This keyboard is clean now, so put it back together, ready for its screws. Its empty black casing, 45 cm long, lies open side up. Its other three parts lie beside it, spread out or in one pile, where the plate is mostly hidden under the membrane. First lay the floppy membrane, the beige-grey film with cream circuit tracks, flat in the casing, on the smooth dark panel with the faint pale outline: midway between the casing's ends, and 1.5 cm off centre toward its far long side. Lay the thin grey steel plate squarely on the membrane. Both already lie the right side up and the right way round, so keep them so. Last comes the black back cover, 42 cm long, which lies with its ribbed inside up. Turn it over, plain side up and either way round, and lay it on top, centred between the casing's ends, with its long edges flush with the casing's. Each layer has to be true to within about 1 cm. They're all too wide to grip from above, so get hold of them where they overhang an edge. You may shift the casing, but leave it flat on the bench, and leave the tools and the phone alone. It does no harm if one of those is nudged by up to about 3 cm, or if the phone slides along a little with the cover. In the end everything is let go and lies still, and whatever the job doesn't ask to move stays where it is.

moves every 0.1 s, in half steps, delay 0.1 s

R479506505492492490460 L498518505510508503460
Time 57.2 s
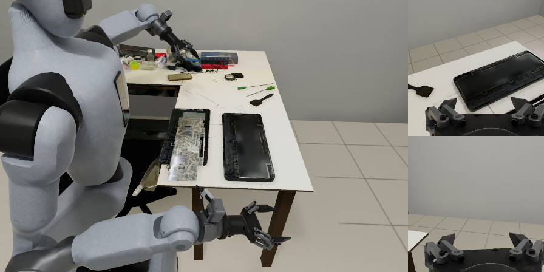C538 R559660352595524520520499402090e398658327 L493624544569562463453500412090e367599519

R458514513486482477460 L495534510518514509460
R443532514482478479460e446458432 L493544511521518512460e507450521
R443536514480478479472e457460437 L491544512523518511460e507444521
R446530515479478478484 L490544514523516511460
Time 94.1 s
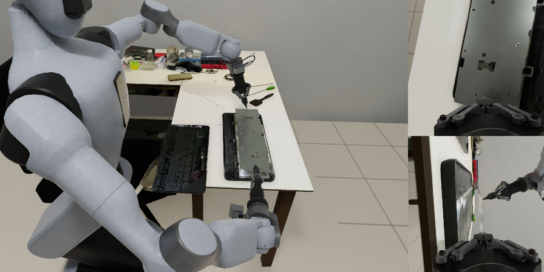C538 R549677432511502599498400502002e487623313 L556678527531595490406528481000e447575535

R503504501 L496518501
R504500501 L498518501
R503504501500500500498 L496520499
R499506503 L497516499
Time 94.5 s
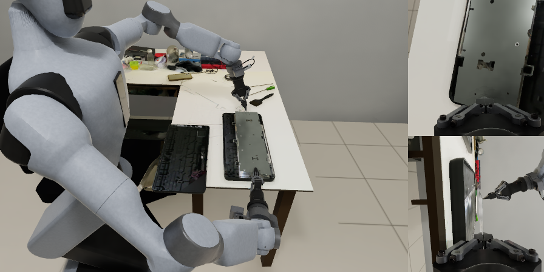C538 R550679432511503599498400503002e489622315 L556682527530595491406528481000e448576535

R499504503 L497514499
R499504503e510492509 L498514501
R499504503e512490509 L496516501
L496512501
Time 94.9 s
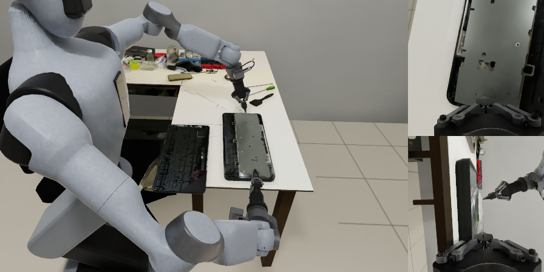C538 R549682432511503599498400503002e489622317 L556684527531595491406528481000e449577534

L496508501e506490498
Le506490498
hold
hold
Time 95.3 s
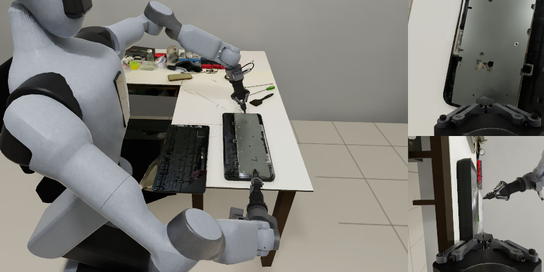C538 R549682432511503599498400503002e490622317 L556686527530595490406528481000e450576534

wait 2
L500500500
L500504500
L500508500
L500510500
L497512499
Re510488503 L496512499
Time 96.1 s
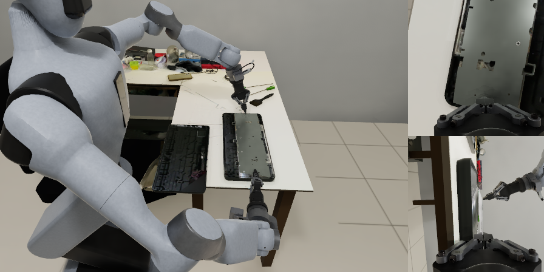C538 R550682432511503599498400503002e490622317 L556686527531595491406528481000e450576534

Re510486503 L497512499
L497512499
L497512499
L496512499
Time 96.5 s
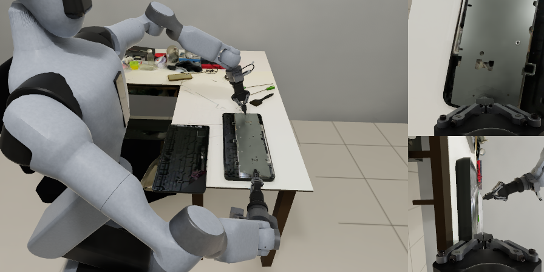C538 R550681433511503599498400503002e491620318 L556687527531595491406528481000e451576534

L496512499
L496514499e509492497
L500500500
L500500500500500500500
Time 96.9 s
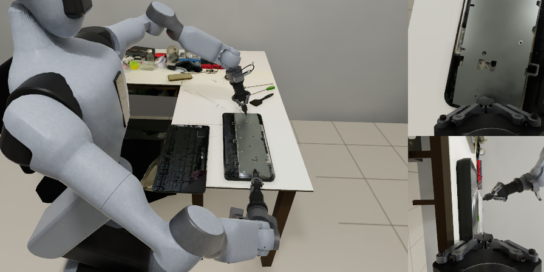C538 R550682432511503599498400503002e491620318 L557688527531594490406529480000e452576533

hold
hold
R500498500500500500514 L492506501
R500494500500500500508 L489508500
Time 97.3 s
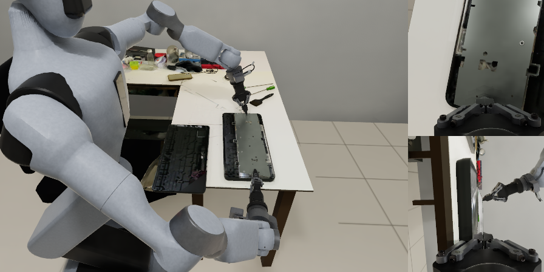C538 R550681433511503599498400503002e491620317 L558688527532594490406530480000e452575533

R499500498483500500506 L489506500
R501506496466500501500 L493504498
R499500496477500500500 L493504498
R494496500 L496504499
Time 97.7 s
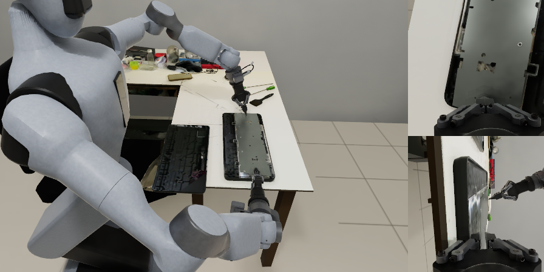C538 R550681433512515598499401515009e493614314 L557688527532594490407530480000e451575533

R493508498 L494506500
R497508497 L496506499
R497508497 L496504499
R497508499 L496504499
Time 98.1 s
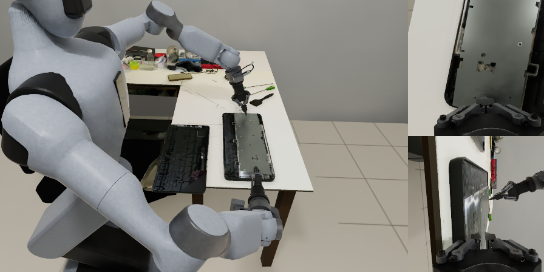C538 R550680433512516598498401516009e493613312 L557688527532594490407530480000e451575534

R497504499 L496504499
L496504499
L496504499
L496504499
L496504499
R500500489 L496504499
R500500481 L496506499
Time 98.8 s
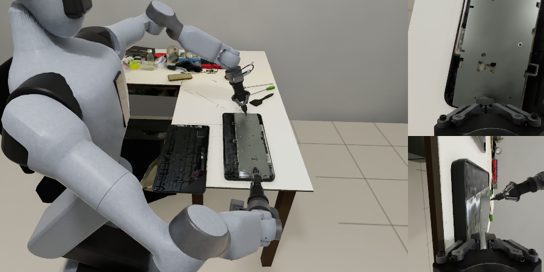C538 R549681433511517598499401517009e493613312 L557688527532594490407530480000e451575534

R500502470 L496506499
R501502466 L496506499
R501506460 L496506499
R501508455 L496504499
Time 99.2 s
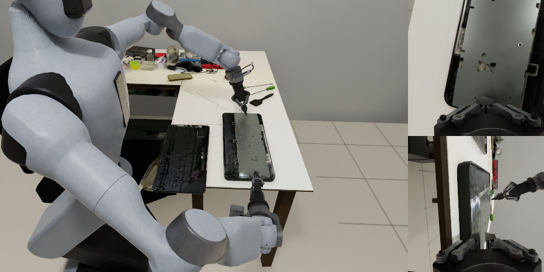C538 R549681427511517598498401517010e491612309 L557688527532594490407530480000e451575534

R500508447 L496484508
R498512441 L496460514
R488510434 L503448520
R476508432e486480465 L511444519
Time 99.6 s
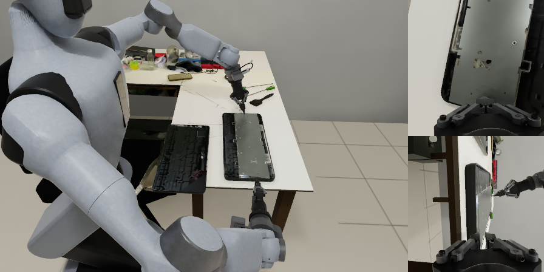C538 R549682417512516598498401516010e489611304 L555685529530595490406528480000e450575534

R478504448e491480474 L511458513
R463504466503498501530 L510462516
R446502472504498501530 L505464521
R446510472503500501522 L508466523
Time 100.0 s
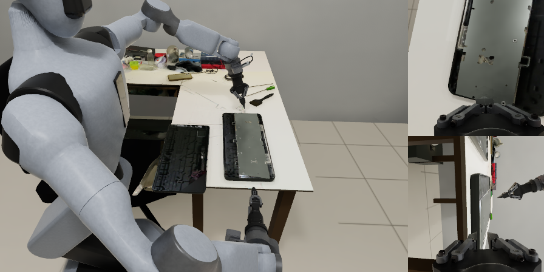C538 R543682407511515598498401515025e486608298 L554679532530595490406527481000e447573535

R439508483504500501506 L507470525
R429506491506500500500 L505472526
R420510490507500502500 L504472528
R447508493 L507478519
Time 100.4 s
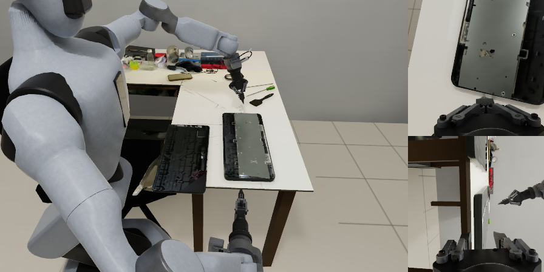C538 R531684403512511599497401512039e481608292 L553676536530595490406528481000e445572536

R447506495505498502500 L507476521
R438504492506500500500 L506474523
R423512487507500502500 L504472530
R446510491 L505478521
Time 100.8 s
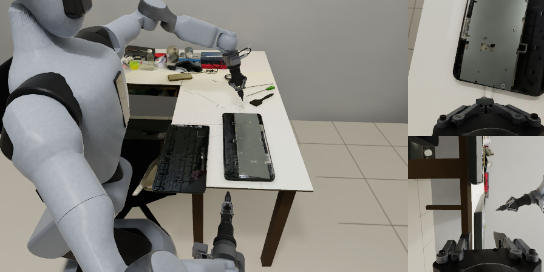C538 R519684401512507599497400508039e476609288 L552673539530595490406528481000e444572536

R449506494504500501500 L505478521
R439504494506500500500 L504474524
R420512490505500502500e460516478 L504472530
R449508494e471512485 L507478521
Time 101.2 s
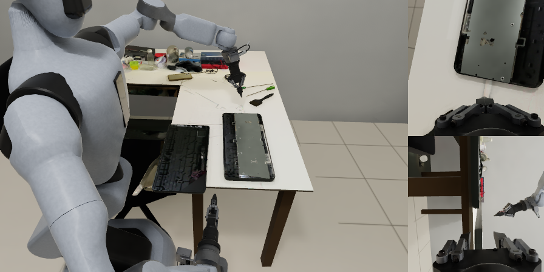C538 R507686400512503599497400504039e472611285 L551671543530595490406528481000e443572536

R455504499504500501500 L505476521
R444502503 L503472527
R432510500 L502472531
R434508504501500502500 L502472531
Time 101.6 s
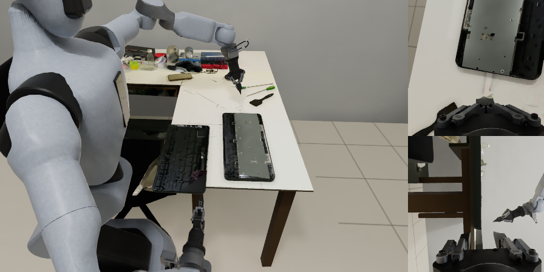C538 R496687399512501599497400501039e467613283 L550668547530595490406528481000e442571537

R438504509 L502472529
R440506510 L504472528
R465504504 L505480520
R472504504 L508486510
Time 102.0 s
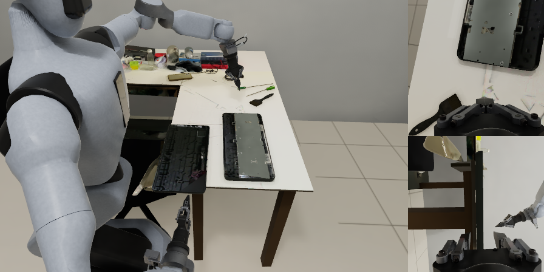C538 R485687401512501599497400501039e464614281 L549665551530595490406528481000e441571537

R473504503 L508488506
R468504505 L508488504
R476504504e483508495 L510488503
R480504503e486508496 L507492502
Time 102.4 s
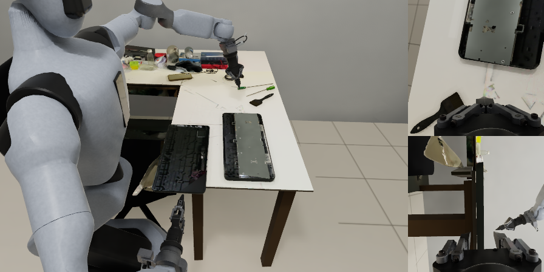C538 R481688402512501599497400501039e462614281 L550664552531595490406528480000e441571537

R486502503 L503496501
R488502502
R485504501
R485504501
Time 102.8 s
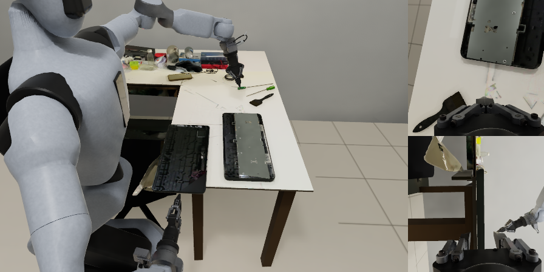C538 R478688402512500599497400501039e461615280 L550663552531594490406529480000e441571537

R485504501
R492502501
R496504499
hold
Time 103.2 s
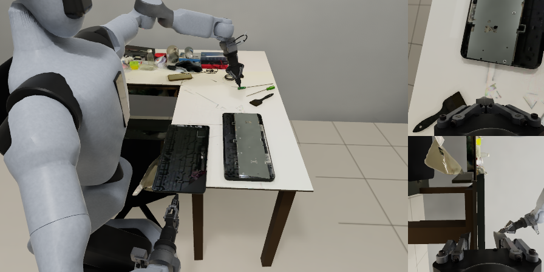C538 R476688402512500599498400501039e460615280 L550663552531594490406529480000e441571537

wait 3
R500502517
R502502535
R504498543
R506496536
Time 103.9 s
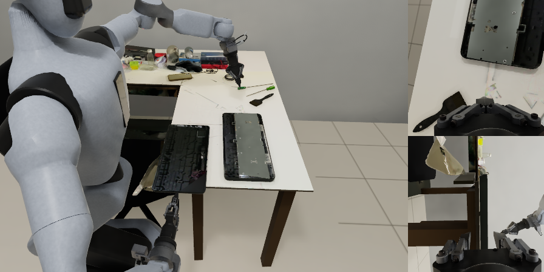C538 R476689406511501599498400502039e461617281 L550663553531594490406529480000e441571537

R506498528
R502498516
R503496514
R503498516
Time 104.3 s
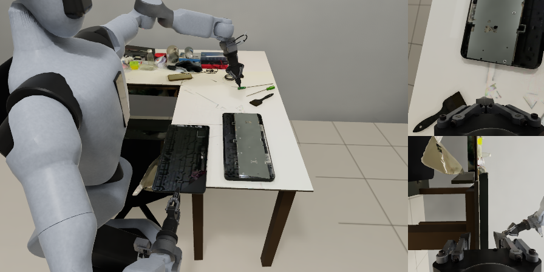C538 R476689411511501599498400501039e463619284 L550663552531594490406529480000e441571537

R505496520
R504496518
R503498516
R503498516503502501500
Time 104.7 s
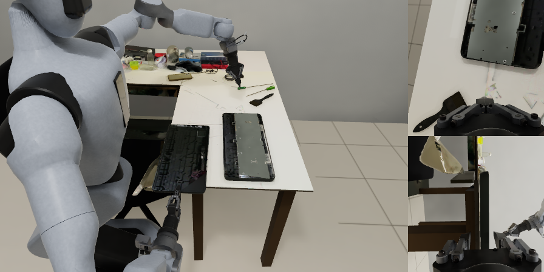C538 R477689414511501599498400501039e464620285 L550663552531594490406529480000e441571537

R501498510503502501461
R501498504500500500461
R504498501500500500471
R504502499500500500489
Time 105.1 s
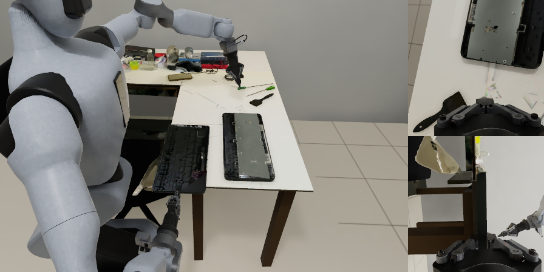C538 R477688416512500599498400500012e464621286 L550663552531594490406529480000e441571537

R502502499500500500488
R504502499500500500488
R502502499500500500488
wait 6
R502458499
R502416499
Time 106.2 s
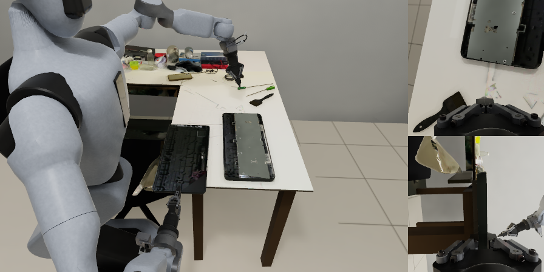C538 R477688415512501599498400501012e464620285 L550663552531594490406529480000e441571537

R505386507501502502490
R507378519500504506490
R519376529498508513490
R532376536494512519490
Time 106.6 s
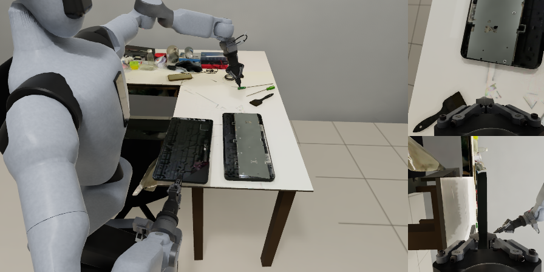C538 R480671416515506599503400506012e461609277 L550663552531594490406529480000e441571537

R537374544491514522490e478456474
R540372547491514522490e485466482
R541370549492514524490
R543372549491516522490
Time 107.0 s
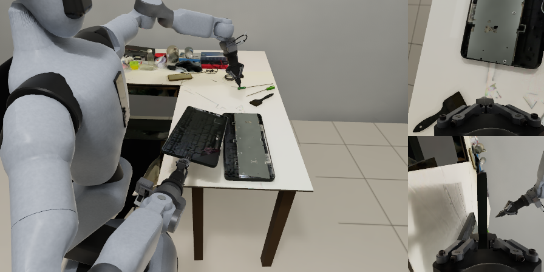C538 R490652424524520595523404515012e459600273 L550663552531594490406529480000e441571537

R540374547490514520490
R536376549489514523490
R541374549488514521490
R541374549490512519490
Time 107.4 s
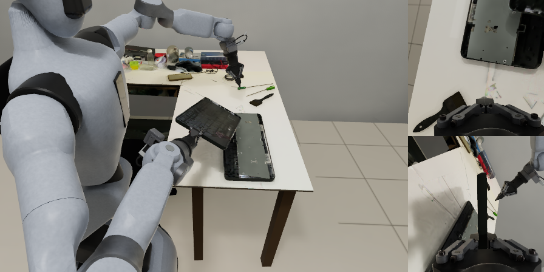C538 R501632432531537588545413521012e468594277 L550663552531594490406529480000e441571537

R544376548490514519490e592474569
R548378547488516519490e594462581
R553380547488516521490
R556380546488516521490
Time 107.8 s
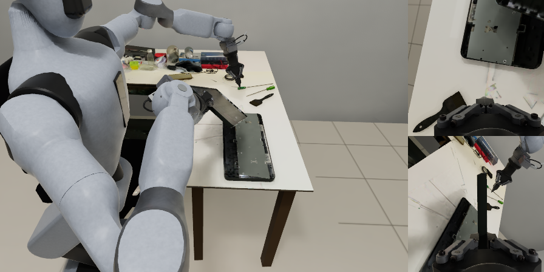C538 R509611441531553579563426524012e485584291 L550663552531594490406529480000e441571537

R563384541485518518490e521252571
R568386536483520517490e492270579
R570386537483520519490
R568388537484520521490
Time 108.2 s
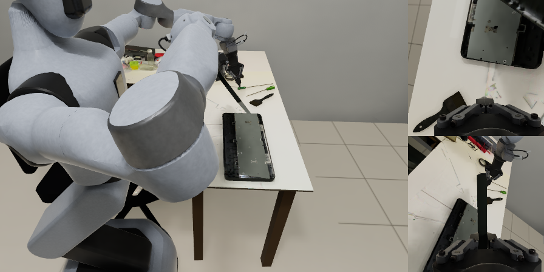C538 R519591450528567569578443524012e491545306 L550663552531594490406529480000e441571537

R548428523502540535490e444368564
R530464508518562547490e437398531
R516498492526578561490e451436511
R510502492529586570490e465456508
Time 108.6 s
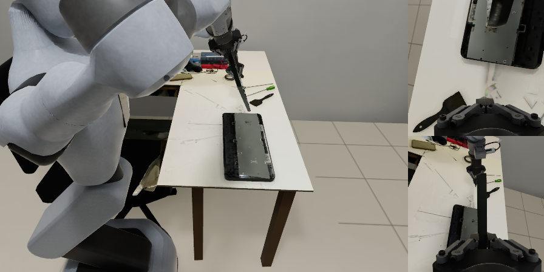C538 R527580454526572564595468498012e483523317 L550663552531594490406529480000e441571537

R506502494534594579490e467462507
R506504492534600585490e471470508
R527496469542608589490e674832481
R504508488523576566490e711906532
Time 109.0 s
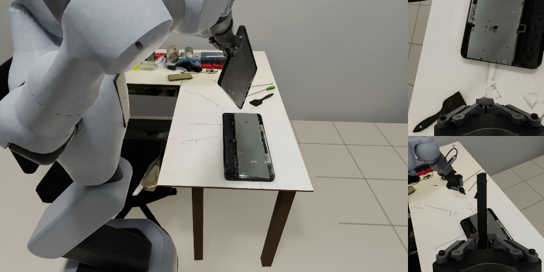C538 R529581453529570565587509451012e482522319 L550663552531594490406529480000e441571537

R488512479532586586490e696976594
R497502461541606604490e634914603
R502502440549620623490e576832590
R510546425547590609490e521774529
